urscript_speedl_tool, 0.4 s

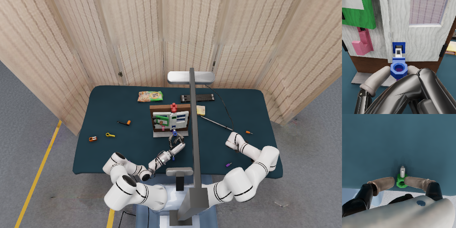R 555 1212 358, -2 98 -18, 100 3 0, 17, tips 14 96 114, 4 116 149, -8 78 94, -25 82 77, -43 76 77. L 32 1122 514, -15 34 93, 99 1 15, 24, tips 19 95 116, 44 116 141, 34 75 79, 51 74 70, 61 80 51. Camera 1255, 0 86 51, 100 0 0

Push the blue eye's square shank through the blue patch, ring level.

speedl(in_tool([-0.005, 0.017, 0.005, -0.05, -0.02, 0.02]), a=5) # right
rq_move(197) # right
set_thumb([0.000, 0.000, 0.000]) # right
set_index([0.000, 0.000, 0.000]) # right
set_middle([0.000, 0.000, 0.000]) # right
set_ring([0.000, 0.000, 0.000]) # right
set_little([0.000, 0.000, 0.000]) # right
speedl(in_tool([-0.001, 0.000, 0.000, 0.00, 0.00, 0.00]), a=5) # left
rq_move(255) # left
set_thumb([0.000, 0.000, 0.000]) # left
set_index([0.000, 0.000, 0.000]) # left
set_middle([0.000, 0.000, 0.000]) # left
set_ring([0.000, 0.000, 0.000]) # left
set_little([0.000, 0.000, 0.000]) # left
